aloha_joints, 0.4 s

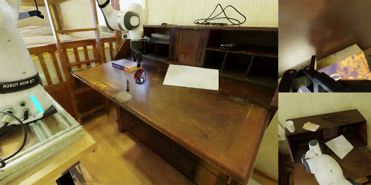R joints -14 29 14 -117 -10 145 -144, 595 -1 13, -1 1 -100, -49 -87 -1, 88. Camera -37 -623 299, 63 61 -49, 68 -73 -3
[-0.252, 0.503, 0.248, -2.035, -0.174, 2.530, -2.509, 1.00]

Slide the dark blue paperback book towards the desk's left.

[-0.154, 0.502, 0.279, -2.050, -0.222, 2.543, -2.452, 1.00]
